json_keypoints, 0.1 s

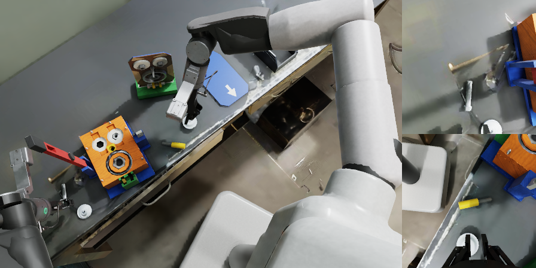R 410 -252 80, 0 43 -90, 99 11 5, 16. L 576 138 60, 10 -10 -99, -64 -77 1, 33. Camera 193 22 965, 16 -28 -95, -87 -49 0
{"right": {"points": [409.9, -303.4, 188.4, 391.6, -253.4, 79.4, 427.5, -249.6, 81.1]}, "left": {"points": [563.5, 149.9, 178.9, 558.7, 117.3, 60.5, 592.4, 158.0, 59.8]}}

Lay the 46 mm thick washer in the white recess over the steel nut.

{"right": {"points": [402.4, -349.9, 173.9, 385.0, -291.3, 69.0, 421.6, -291.2, 69.4]}, "left": {"points": [564.8, 151.9, 180.2, 560.7, 121.1, 61.3, 595.2, 162.3, 61.5]}}
